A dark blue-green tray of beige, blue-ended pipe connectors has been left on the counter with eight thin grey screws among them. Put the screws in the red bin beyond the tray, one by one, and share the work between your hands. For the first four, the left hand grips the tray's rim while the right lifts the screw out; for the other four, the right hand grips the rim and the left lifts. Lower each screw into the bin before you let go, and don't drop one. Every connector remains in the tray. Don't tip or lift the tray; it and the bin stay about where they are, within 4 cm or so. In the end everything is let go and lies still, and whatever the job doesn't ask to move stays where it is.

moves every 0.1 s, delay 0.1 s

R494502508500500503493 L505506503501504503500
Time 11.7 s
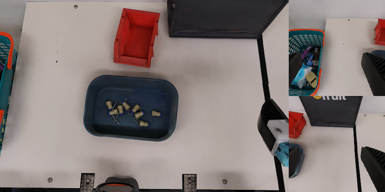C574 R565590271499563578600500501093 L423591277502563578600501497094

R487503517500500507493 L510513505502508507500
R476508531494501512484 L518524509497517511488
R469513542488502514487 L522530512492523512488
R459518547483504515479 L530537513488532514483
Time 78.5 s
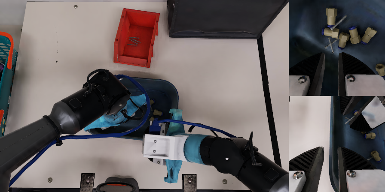C574 R504655264440578520511484598018 L485663278498600498591503540020

R501503501499500499495
R501503501
R501503501
R501503500
R501503500499500499488
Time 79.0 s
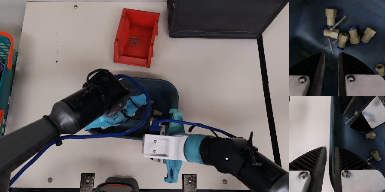C574 R504655264440578520511484598012 L485663278498600498592503540020

R500502501499500499488
R501502500
R500502500
R500502500
R500502500
R500502500
R500502500
R501502500
R501502500
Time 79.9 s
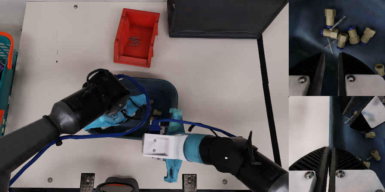C574 R504655264441578520512484598003 L485663278498600498592503540020

hold
R501502500
R501502500
R501502500
R501502499
R501502499 L500504496494504499495
R501502499 L499508492489508498495
R501502499 L501511491489506499500
R501502499 L503511491492503501500
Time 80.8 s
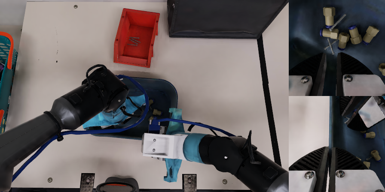C574 R503655264441578520512484598003 L484665277498600492593505536016

R501502499 L503509494496501501500
L503507496
L503504498
L503504499
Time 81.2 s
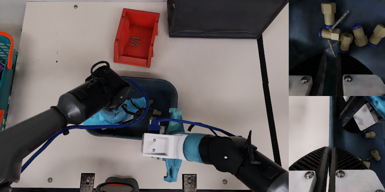C574 R503655264441578520512484598003 L484668276497599487594507534016

L501503501
L500502503
L500505502
L500509501
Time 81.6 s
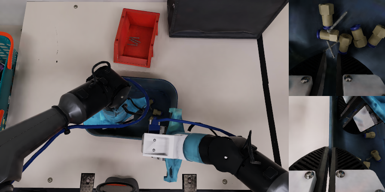C574 R503655264441578520512484598003 L484668276497599487594507533016

L499509500
L498508498
L498508498
L498508498
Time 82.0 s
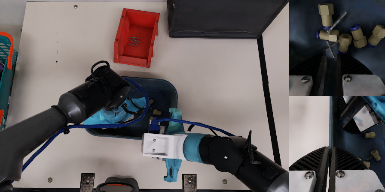C574 R503655264441578520512484598003 L484668276498599487594506533015

L498508498499499501485
L498508498499499501485
L495508496498500502500
L494508496498500503500
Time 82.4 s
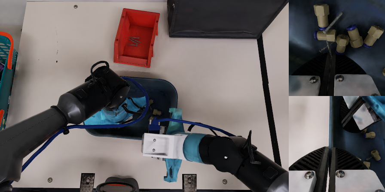C574 R503655264441578520512484598003 L485669277500599488594504534002

L494508496498500503500
L494508496498500503500
L495508496498500502499
L495508496498500502499
L494508496498500503499
L494508495497500503499
L494508495497500503499
L494508496498500503499
L495508496498500503499
L495508496498500502499
L495497496502500502499
L495487497507500502499
L496470503509497501499
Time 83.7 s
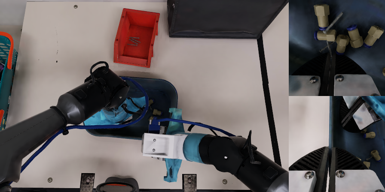C574 R503655264441578520512484598003 L485669277500599489594504534002

L500453511511496498499
L507450533512488494499
L513454552513481490499
L515462566513476488499
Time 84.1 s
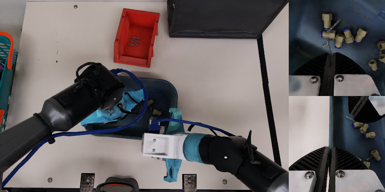C574 R503655264441578520512484598003 L485658280502600499592499538002

L514468572512475488499
L514479574510476490499
L516487576509477490499
L517499577507479491499
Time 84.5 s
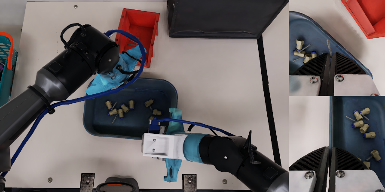C574 R503655264441578520512484598003 L492648306514598515575480562002

L517508577506481492499
L516515572506482493499
L515518567505482493499
L513522552503488495499
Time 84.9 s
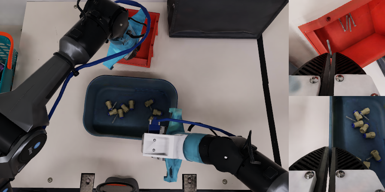C574 R503655264441578520512484598003 L497652328517596523560471575002

L511525539501494498499
L507523523
L504519512
L502509506
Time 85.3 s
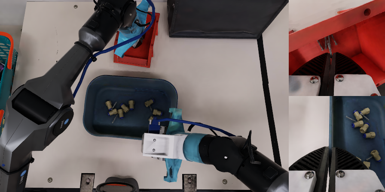C574 R503655264441578520512484598003 L501663343517595526551469580002

L502500504
L502494504
L502492504
L502492503
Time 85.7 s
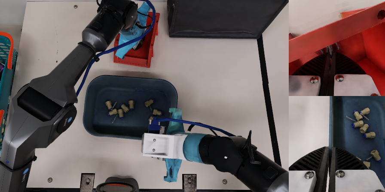C574 R503655264441578520512484598003 L501666343517595525551470581002

L502492503
L502492504
L502492504
L502492503
L502493503
L502494503
L502494503
L502494503
L502494503
L501494503
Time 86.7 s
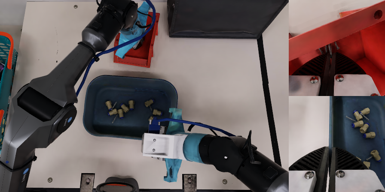C574 R503655264441578520512484598003 L501666343517595525551470581002

L501495502
L501496501
L501496501
L501497501
L500497500
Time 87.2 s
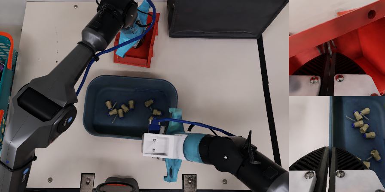C574 R503655264441578520512484598003 L502665344517595526551469580002

L500498500
L500498500
L500497500
L500498500
L500498500
L500498500500499500514
L500498500500499500508
L500497500
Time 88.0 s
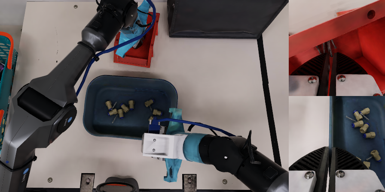C574 R503655264441578520512484598003 L502665344517595526551469580005

L500498500
hold
hold
hold
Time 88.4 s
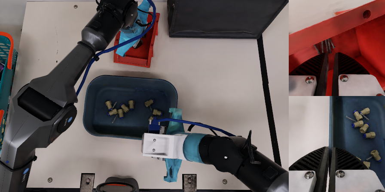C574 R503655264441578520512484598003 L502664344518595527551468580009

L497490496
L496481493501500500500
L494470480501503501500
L492461468502506501500
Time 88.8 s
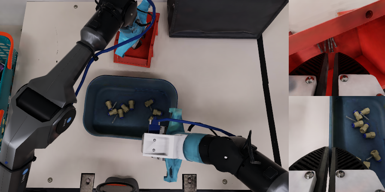C574 R503655264441578520512484598003 L501662343517595526551469581009

L493463451501512503500
L495468440500518505500
L498477432500522506500
L500483429499524507500
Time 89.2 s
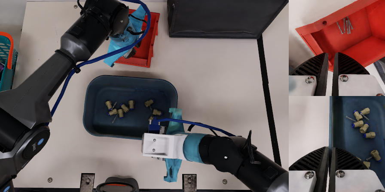C574 R503655264441578520512484598003 L497651330517596523558471576009

L504496429497524507500
L508505430495524508500
L511518434494523509500
L514526438493522510500
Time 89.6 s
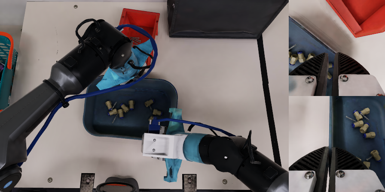C574 R503655264441578520512484598003 L498649304514598514580480557009

L512528449493519509500
L510527459494516508500
L505526475495510507500
L502526486495505506500
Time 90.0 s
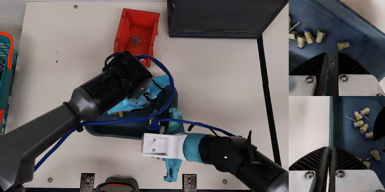C574 R503655264441578520512484598003 L502656288508600506591491541009

L500518493496502504500
L499511495498501503500
L500504496
L500502497
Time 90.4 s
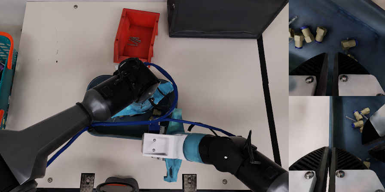C574 R503655264441578520512484598003 L502661286504600502592496539009

L500502497
L500502498
L500502498
L500502498
L500502498
L500502497
L500502498
L500502498
L500502498
L500502498
L499502499
L499502499
L499502499
L499501499
L499501499
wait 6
L499507495498501501500
L498512492497501503500
L498515493497501503500
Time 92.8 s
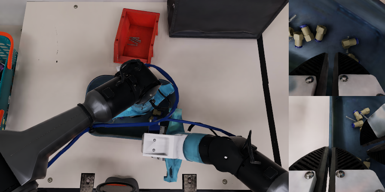C574 R503655264441578520512484598003 L502662285502600502592497538009

L499515494497500503500
L500510497
L500505499
L505501502
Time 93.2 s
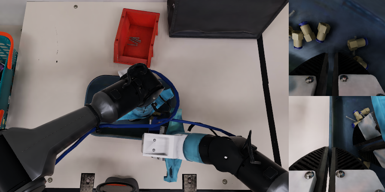C574 R503655264441578520512484598003 L501667283499600499593502537009

L509499504501500498500
L512499506
L514497506502499497500
L515497507502499497500
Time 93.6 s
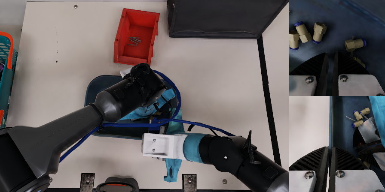C574 R503655264441578520512484598003 L503668283499600499593502537009

L516497507502499497500
L516497507502499497500
L515497507502499497500
L511496505502499497522
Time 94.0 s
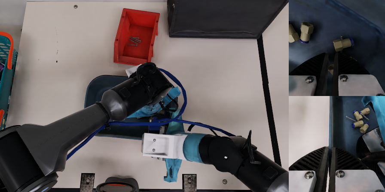C574 R503655264441578520512484598003 L506668285500600500593500537009

L507496504501499498522
L504498503501499499513
L504498503
L503498503500499499488
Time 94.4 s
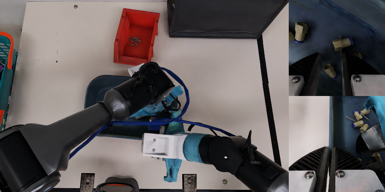C574 R503655264441578520512484598003 L508668285501600501593498537030

L502498503500500499488
L502503503500500499493
L501507502499499500500
L501509502499499501500
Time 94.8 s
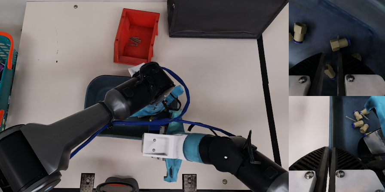C574 R503655264441578520512484598003 L508668286501600501593498537019

L499511501
L498511499498499502500
L497510498
L497510498
L497510499
L497510499498500502481
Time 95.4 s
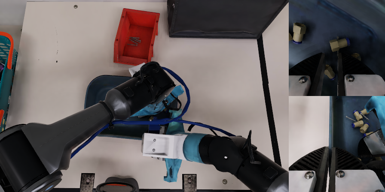C574 R503655264441578520512484598003 L508668286501600501593498537019

L497510499498500502481
L495510498497499502494
L494511497497499503500
L494511497497499503500
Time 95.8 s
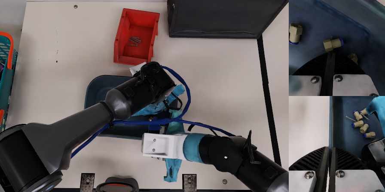C574 R503655264441578520512484598003 L509668287503600502593497537000

L494510497497499503500
L494510497497499503500
L494510497497499503500
L494510497497499503500
L494510497497499503500
L494510497497499503500
L494510497497500503500
L494510497497500503500
L494510497497499503500
L494510497497499503514
L494510497497499503512
L495510497498499502508
L497510498
L498510498
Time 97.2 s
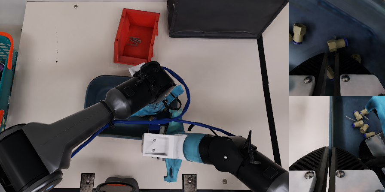C574 R503655264441578520512484598003 L508668286501600501593499537011

L498510498
L498511498497500501500
L498512498496500501500
L497511498497500501500
L498511498497500501500
L499511498497499500489
L498511498497499501489
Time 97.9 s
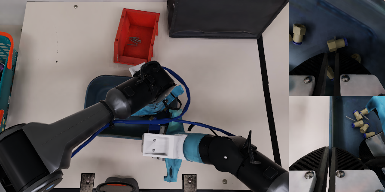C574 R503655264441578520512484598003 L509668286502600501593498536007

L497511497497499501500
L495511496496499502500
L495511496496499502500
L495511496496499502500
L495511496497499502500
L495511496497499502500
L495511496497499502500
L495511496497499502500
L495511496497499502500
L495511496497499502500
L495511496497499502500
L495511496497499502500
L496504497498499501500
L498496498499499499500
L497493498
L497489498500499498500
L497485498
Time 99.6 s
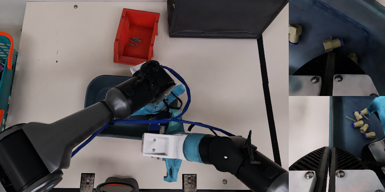C574 R503655264441578520512484598003 L509668286503600501593497536000

L498481498501499496500
L500481500502499496500
L502482501502499495500
L503486502502499496500
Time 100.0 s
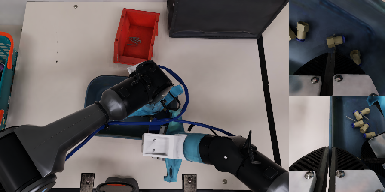C574 R503655264441578520512484598003 L508665285503600501593496536000

L502489502501499497500
L502490502501499497500
L502490502501499497500
L502490502501499497500
L502490502501499497500
L502490502501499497500
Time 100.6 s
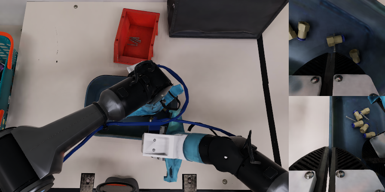C574 R503655264441578520512484598003 L508664286504600502593496536000

L502492501501499497500
L502495501
L501498500
hold
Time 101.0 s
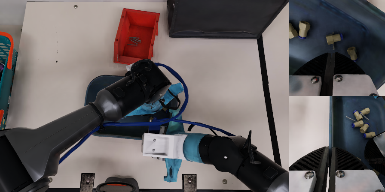C574 R503655264441578520512484598003 L509662286506600503593493537000

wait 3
L502506502500500501514
L502511503500500503514
L502514503499500504510
L502516503499500504500
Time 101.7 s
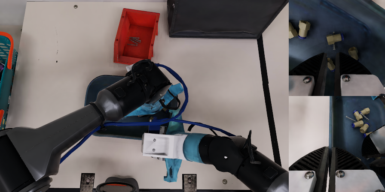C574 R503655264441578520512484598003 L509664286505600502593495537013

L501514504
L500511504
L499508507
L498507509
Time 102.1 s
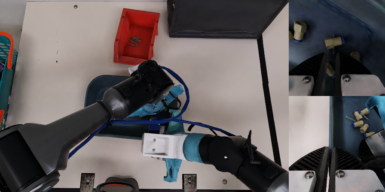C574 R503655264441578520512484598003 L509667286503600500593497537013

L497506510
L497505512
L499505510
L500506508501501501500
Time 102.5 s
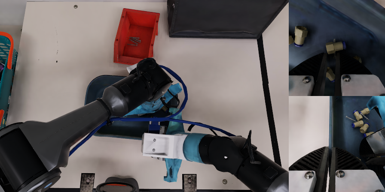C574 R503655264441578520512484598003 L508668287502600500592498538013

L501508505500501502500
L501509504
L499508503
L498507501500501502500
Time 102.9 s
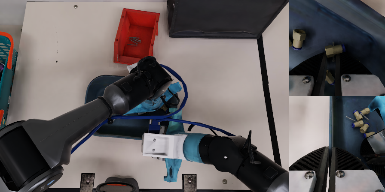C574 R503655264441578520512484598003 L508669288502600500592498538013

L498507501
L498508501
L498507501500501502487
L498507501500501502487
L498508501
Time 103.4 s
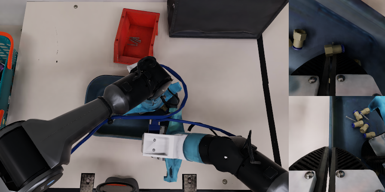C574 R503655264441578520512484598003 L508669288502600499592499538003

L498508502
L498508502
L498507501
L498508501
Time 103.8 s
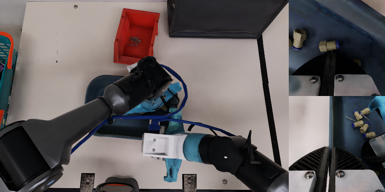C574 R503655264441578520512484598003 L508669288502600499592499538002

L498508502
L498508501
L498508501
L498508502
L498508501
L498508501
L498508502
L498508501
L498508501
L498508502
L498508501
L498507501
L498507502
L498508501
L498508501
L498508502
L498508501
L498508501
L498508502
L498508502
L498508502
L498507501
L498508501
L498507501
L499496502501501500499
L499485502503501498499
L496465503506497495499
L493446505508494491499
L486442526510485489499
L478447546511478488499
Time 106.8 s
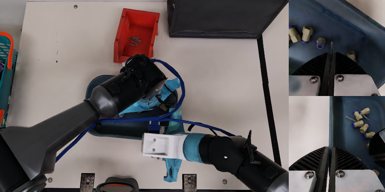C574 R503655264441578520512484598003 L507658289509599505591490541002

L476465565509474490499
L479478575508474491499
L488494580507476492499
L494509581505477493499
